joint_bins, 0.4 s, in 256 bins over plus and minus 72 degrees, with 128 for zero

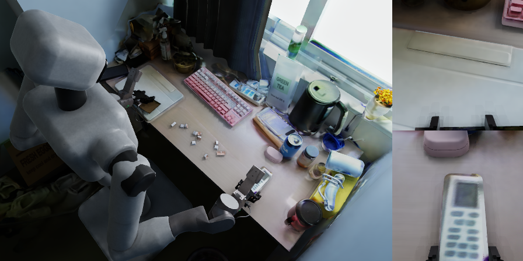R joints -29 11 36 -118 -5 42 41, 341 -419 25, 72 4 -69, 5 -100 0, 56. L joints 41 6 16 -131 -13 33 35, 322 225 29, 77 18 -61, 23 -97 0, 52. Camera -50 -523 1039, 35 38 -86, 73 -68 0

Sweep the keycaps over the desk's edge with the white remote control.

115 118 119 114 124 124 126 53 136 126 135 127 129 117 142 185
